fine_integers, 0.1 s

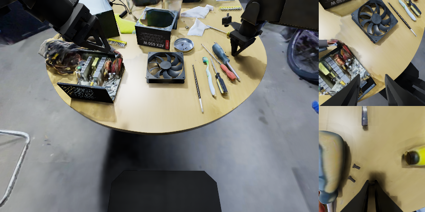R 694 -282 12, -1 -1 -100, 57 -82 0, 10. L 522 169 178, 17 -45 -88, -68 -69 23, 39. Base. Camera 219 25 407, 50 0 -87, 0 -100 0
69363,-28159,1230,29909,9384,-202,972,52212,16892,17768,25468,-9672,4601,3890,0,0,0

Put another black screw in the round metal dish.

69234,-27364,2691,29945,9504,-295,0,52222,16881,17767,25471,-9676,4605,4034,0,0,-5
